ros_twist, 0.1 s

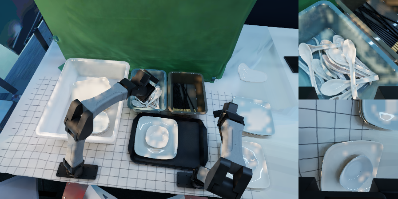R 160 -457 135, 2 -50 -87, 6 -87 50, 28. L 398 -5 122, 46 -38 -80, -64 -77 0, 30. Camera -112 -47 966, 51 2 -86, 7 -100 3

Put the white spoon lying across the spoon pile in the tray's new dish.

right_twist: {linear: {x: 0.000, y: 0.000, z: 0.000}, angular: {x: 0.00, y: 0.00, z: 0.00}}
right_gripper: {position: 0.028}
left_twist: {linear: {x: 0.037, y: -0.038, z: -0.084}, angular: {x: 0.07, y: 0.06, z: 0.17}}
left_gripper: {position: 0.031}
